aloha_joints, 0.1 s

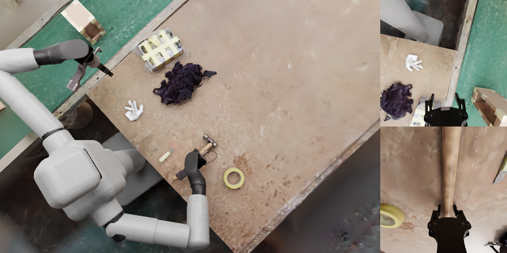R joints 88 46 -123 -96 -42 -31 42, 403 -225 18, 13 1 -99, -12 99 0, 42. L joints -25 103 34 -118 7 -47 -71, 271 397 197, 0 0 -100, -33 94 0, 69. Camera 399 -128 1449, 4 4 -100, 80 -60 0
[-0.440, 1.797, 0.596, -2.062, 0.129, -0.820, -1.238, 0.98, 1.532, 0.806, -2.145, -1.674, -0.731, -0.533, 0.732, 0.60]

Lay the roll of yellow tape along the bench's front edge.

[-0.440, 1.797, 0.596, -2.062, 0.129, -0.820, -1.238, 0.99, 1.559, 0.823, -2.140, -1.700, -0.708, -0.549, 0.755, 0.62]
